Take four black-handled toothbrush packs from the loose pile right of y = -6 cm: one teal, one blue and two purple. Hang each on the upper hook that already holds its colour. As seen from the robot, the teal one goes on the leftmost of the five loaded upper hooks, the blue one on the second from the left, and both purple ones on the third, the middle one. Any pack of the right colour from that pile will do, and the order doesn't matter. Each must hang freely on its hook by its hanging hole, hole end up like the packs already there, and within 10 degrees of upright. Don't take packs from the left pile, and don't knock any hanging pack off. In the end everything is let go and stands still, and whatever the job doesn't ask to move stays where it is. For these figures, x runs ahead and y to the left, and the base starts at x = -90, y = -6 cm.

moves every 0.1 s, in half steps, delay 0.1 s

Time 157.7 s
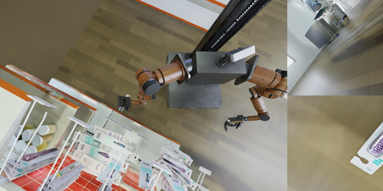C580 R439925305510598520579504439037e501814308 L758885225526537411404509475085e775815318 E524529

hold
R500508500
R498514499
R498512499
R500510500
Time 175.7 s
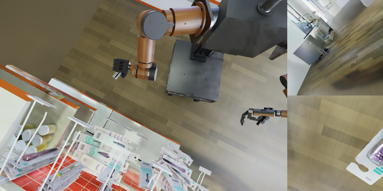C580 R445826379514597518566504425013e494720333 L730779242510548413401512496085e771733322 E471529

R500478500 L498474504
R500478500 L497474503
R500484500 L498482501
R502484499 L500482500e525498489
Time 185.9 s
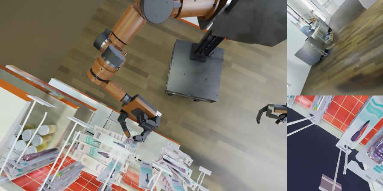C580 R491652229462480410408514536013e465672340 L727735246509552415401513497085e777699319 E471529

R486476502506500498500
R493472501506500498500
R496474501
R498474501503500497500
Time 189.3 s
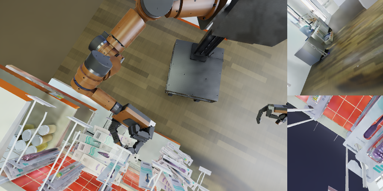C580 R484643219462484409408514536013e464661327 L727735246509552415401513497085e777699319 E471529

R498500494498502501500
R499500496
R499500496
R498500494
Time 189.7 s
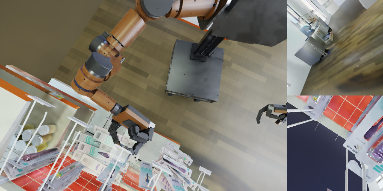C580 R483643218462483409408514536013e464661327 L727735246509552415401513497085e777699319 E471529

R496500495498500501500
R497500497
R499500496
R498500494
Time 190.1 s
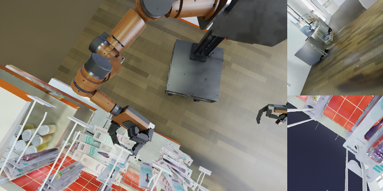C580 R483643217462482409408514536013e465661327 L727735246509552415401513497085e777699319 E471529

R496500495497500500500
R497500497
R499500496
R499498496
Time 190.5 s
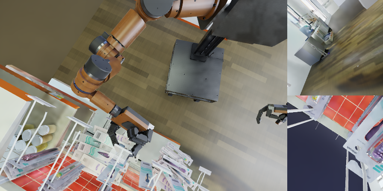C580 R482643216462481410408514536013e465661327 L727735246509552415401513497085e777699319 E471529

R499500496
hold
hold
hold
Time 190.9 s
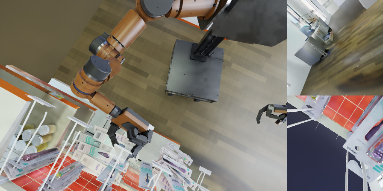C580 R482643215462481410408514536013e465660326 L727735246509552415401513497085e777699319 E471529

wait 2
R499498498498500501526
R499498498498500501526
R500500500500500500508
hold
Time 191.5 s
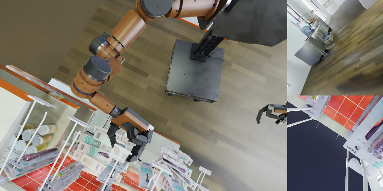C580 R482643215462480410408514536038e465660326 L727735246509552415401513497085e777699319 E471529

hold
hold
hold
R505502512
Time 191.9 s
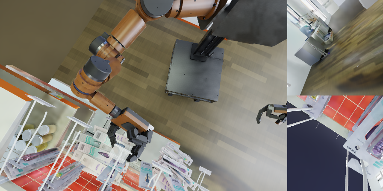C580 R482643215462480410408514536038e465661326 L727735246509552415401513497085e777699319 E471529

R509504522
R507502517
R506502519
R507504523
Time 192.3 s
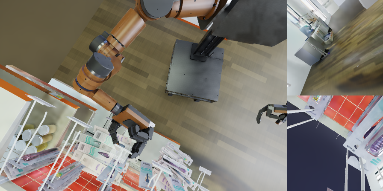C580 R483644218462480410408514536038e464663329 L727735246509552415401513497085e778699319 E471529

R507506520
R506506522
R505506524
R505508527
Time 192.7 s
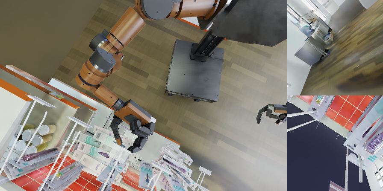C580 R485645223462480410408514536038e463665333 L727735246509552415401513497085e778699319 E471529

R505508527
R504508523
R506508522
R506506522
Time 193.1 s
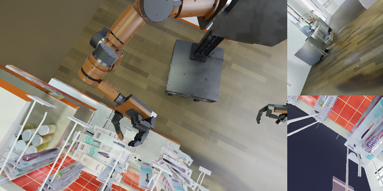C580 R486647229462480410408514536037e462668338 L727735246509552415401513497085e778699319 E471529

R504506520
R504506520
R503506519
R503504516
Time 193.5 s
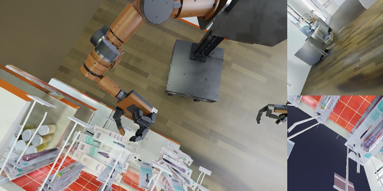C580 R487648233462480410408514536037e461670342 L727735246509552415401513497085e778699319 E471529

R502504511
R502504511
R502502511
R504502510
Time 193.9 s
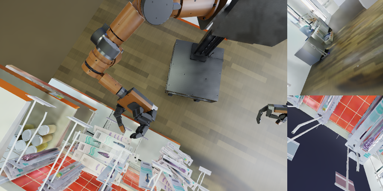C580 R487649236462480410408514536037e461671345 L727735246509552415401513497085e778699319 E471529

R504502510
R502502509
R502502509
R502502509
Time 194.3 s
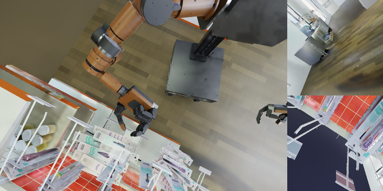C580 R487650238462480410408514536037e461672347 L727735246509552415401513497085e778699319 E471529

R502502506
R501500504
R501500504
R502500506
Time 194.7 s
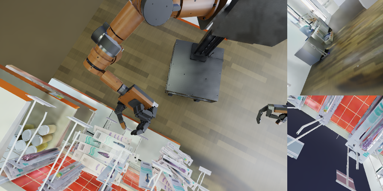C580 R488650239462480410408514536037e461672348 L727735246509552415401513497085e778699319 E471529

R502500506
R501502504
R501502504
R501500504
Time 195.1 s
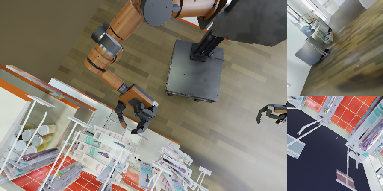C580 R488651240462480410408514536037e461673349 L727735246509552415401513497085e778699319 E471529

R501500504e492494509
R501500504e491494511
R501502504
R501500504
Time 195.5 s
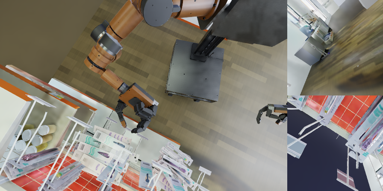C580 R488651241462480410408514536037e460673351 L727735246509552415401513497085e778699319 E471529

R501500504
hold
hold
hold
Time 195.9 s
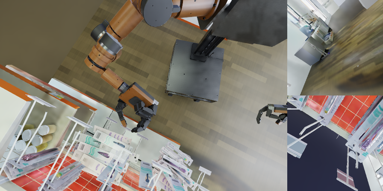C580 R488651242462480410408514536037e460673351 L727735246509552415401513497085e778699319 E471529

hold
hold
hold
hold
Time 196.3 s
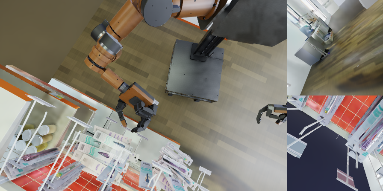C580 R488651242462480410408514536037e460673351 L727735246509552415401513497085e778699319 E471529

hold
hold
hold
hold
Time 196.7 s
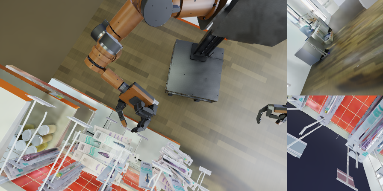C580 R488651242462480410408514536037e460673351 L727735246509552415401513497085e778699319 E471529

hold
hold
hold
hold
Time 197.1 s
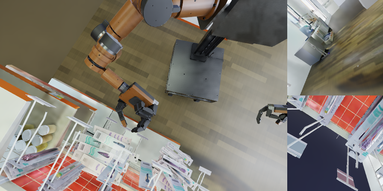C580 R488651242462480410408514536037e460673351 L727735246509552415401513497085e778699319 E471529

done
